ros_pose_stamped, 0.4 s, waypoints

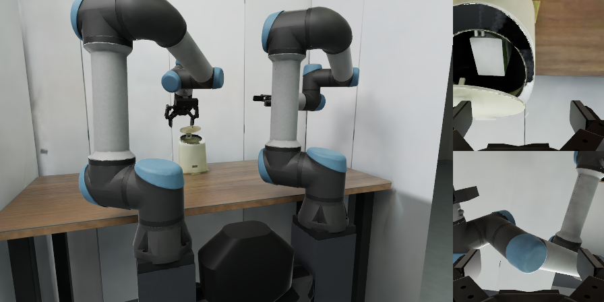R 340 -186 317, -8 100 3, -98 -7 -21, 85. L 582 86 208, 42 1 -91, -3 100 0, 85. Camera -734 327 330, 93 -32 -18, -33 -94 0
right_pose: {position: {x: 0.3396, y: -0.1859, z: 0.3166}, orientation: {x: -0.558, y: 0.415, z: 0.474, w: 0.540}}
right_gripper: {position: 0.0846}
left_pose: {position: {x: 0.5816, y: 0.0855, z: 0.2079}, orientation: {x: -0.016, y: 0.977, z: 0.002, w: 0.213}}
left_gripper: {position: 0.0848}

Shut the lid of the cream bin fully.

right_pose: {position: {x: 0.3394, y: -0.1861, z: 0.3167}, orientation: {x: -0.557, y: 0.415, z: 0.475, w: 0.540}}
right_gripper: {position: 0.0850}
left_pose: {position: {x: 0.5659, y: 0.0847, z: 0.1849}, orientation: {x: -0.016, y: 0.977, z: 0.001, w: 0.214}}
left_gripper: {position: 0.0850}
